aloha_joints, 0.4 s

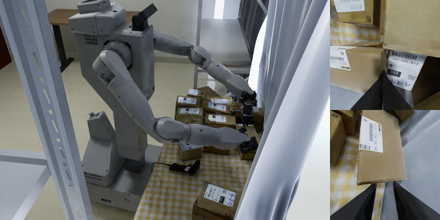R joints -51 -22 65 50 5 14 42, 763 -22 128, 29 67 -69, 84 17 51, 37. L joints 64 32 -85 -55 -37 -50 43, 719 180 119, 3 -27 -96, -21 94 -27, 0. Torso joints -446. Base. Camera 616 -1334 1225, -23 79 -56, 96 28 0
[1.110, 0.565, -1.482, -0.963, -0.644, -0.866, 0.758, 0.00, -0.889, -0.382, 1.127, 0.873, 0.093, 0.252, 0.737, 0.41, -0.446, 0.000, 0.000, 0.000]

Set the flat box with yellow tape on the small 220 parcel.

[1.177, 0.616, -1.539, -1.074, -0.532, -0.829, 0.830, 0.00, -0.893, -0.446, 1.107, 1.006, 0.069, 0.186, 0.779, 0.41, -0.446, 0.000, 0.000, 0.000]
